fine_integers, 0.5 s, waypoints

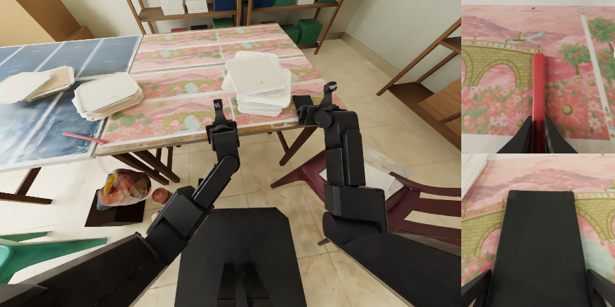R 623 -304 13, 83 0 -56, 0 -100 0, 79. L 560 63 13, 83 14 -54, 17 -99 0, 11. Base. Camera 218 24 405, 48 0 -88, -2 -100 -1
62257,-30351,1264,27720,17,14728,7891,56002,6342,1272,-26723,-2240,-14686,1086,0,0,0

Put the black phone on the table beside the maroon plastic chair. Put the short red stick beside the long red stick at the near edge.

61839,-30154,2747,28118,22,14191,6359,54930,6418,4597,-26972,-2064,-14305,0,0,0,1
